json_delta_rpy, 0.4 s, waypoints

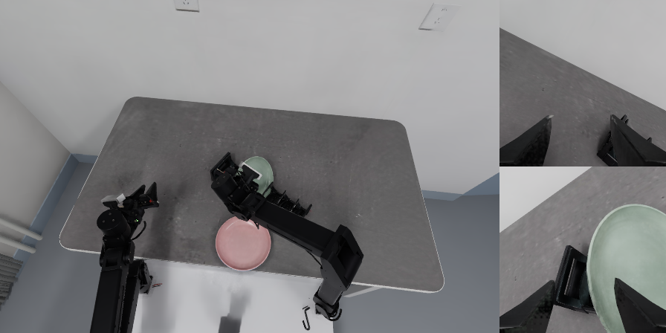R 351 19 200, 85 8 -51, -22 -84 -50, 46. L 263 303 207, 98 -10 -16, -1 -87 49, 44. Camera -93 -43 978, 52 3 -85, 10 -99 2

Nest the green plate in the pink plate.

{"right": {"position": {"x": 18.1, "y": -0.1, "z": -14.0}, "rotation": {"roll": -0.2, "pitch": 0.4, "yaw": 0.1}, "grip": 0.42}, "left": {"position": {"x": -0.2, "y": -2.9, "z": -2.3}, "rotation": {"roll": 0.6, "pitch": 0.3, "yaw": -0.7}, "grip": 0.51}}
